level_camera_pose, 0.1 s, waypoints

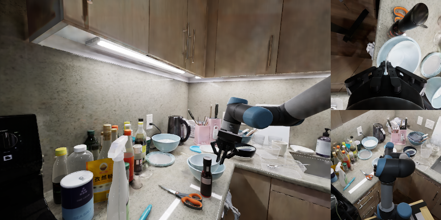R 270 294 609, -18 98 7, -91 -19 38, 6. Camera 405, 0 10 100, 100 -3 0
R567574402482598507409481538006

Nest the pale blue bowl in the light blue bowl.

R567577402483598506410482539000
